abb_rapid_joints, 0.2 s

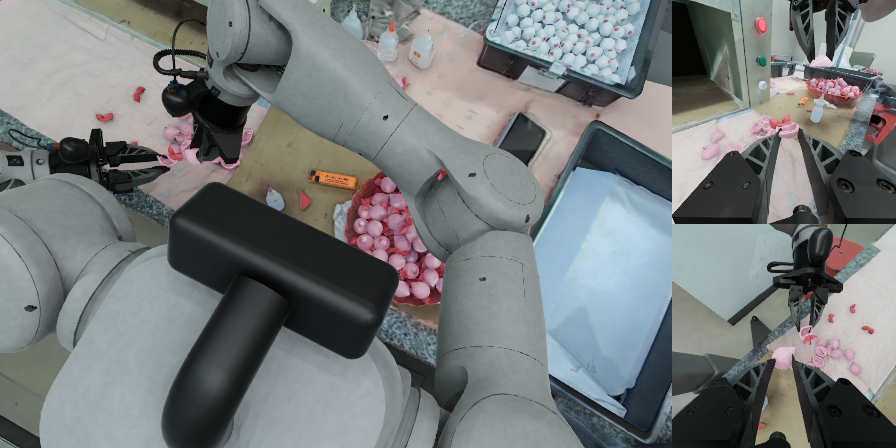R joints -28 -102 11 -73 1 34 82, 209 269 176, -42 32 -85, 69 72 -8, 25. L joints 143 -58 -125 -86 -39 -20 -78, 184 351 96, 63 -72 -29, -72 -68 13, 24. Camera 46 -49 875, 22 11 -97, 45 -89 0
T_ROB_R: MoveAbsJ [-27.7,-102.5,11.3,-72.6,1.4,34.0,81.6], vmax, fine, tool0;
T_ROB_R: g_MoveTo 25.1;
T_ROB_L: MoveAbsJ [142.9,-57.7,-125.2,-85.9,-39.5,-19.7,-77.8], vmax, fine, tool0;
T_ROB_L: g_MoveTo 24.2;

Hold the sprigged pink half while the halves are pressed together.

T_ROB_R: g_MoveTo 18.2;
T_ROB_L: MoveAbsJ [143.8,-52.9,-122.3,-89.8,-40.6,-22.3,-79.2], vmax, fine, tool0;
T_ROB_L: g_MoveTo 17.9;
